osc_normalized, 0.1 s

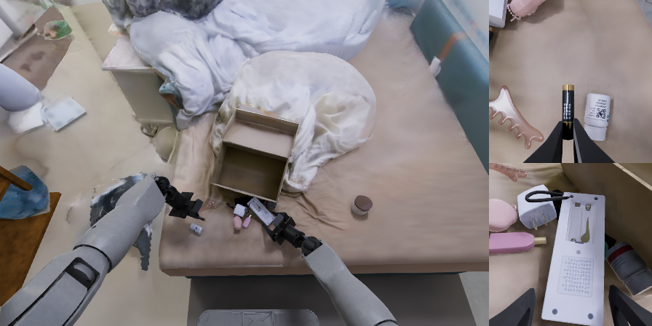R 494 -46 20, 64 65 -41, 75 -64 17, 62. L 496 246 66, -21 -51 -84, -93 37 1, 9. Base. Camera 161 61 976, 54 -1 -84, 0 -100 0

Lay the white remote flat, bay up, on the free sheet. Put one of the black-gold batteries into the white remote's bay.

[0.018, 0.000, 0.010, 0.001, -0.008, -0.001, 0.29, 0.000, 0.000, 0.000, 0.000, 0.000, 0.000, 1.00, 0.000, 0.000, 0.000]
